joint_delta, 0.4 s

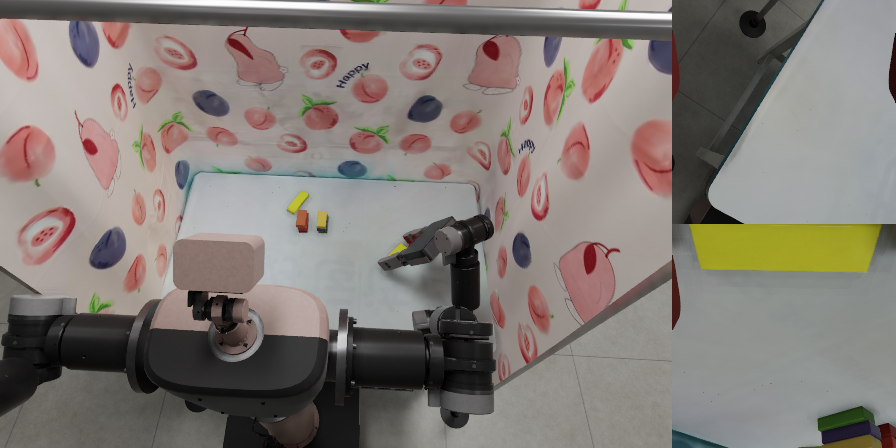R joints -69 87 -100 125 28 -119 -22, 441 -324 38, 31 36 -88, -76 65 0, 106. L joints 65 -103 -25 -112 -16 -79 -149, 262 479 362, 58 -5 -82, 46 -80 38, 106. Camera -209 -175 1231, 53 3 -85, 6 -100 0

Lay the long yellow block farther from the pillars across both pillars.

R493499496483494522487499
